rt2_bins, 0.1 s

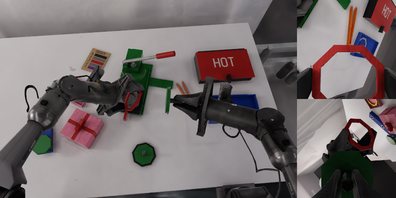R 250 -99 290, 44 87 -24, -63 11 -77, 12. L 307 33 219, 21 -67 -71, 34 -63 70, 81. Camera -3 0 860, 42 -3 -91, -7 -100 0

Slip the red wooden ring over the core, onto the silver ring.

0 128 128 128 128 128 128 255 132 129 122 140 121 124 84
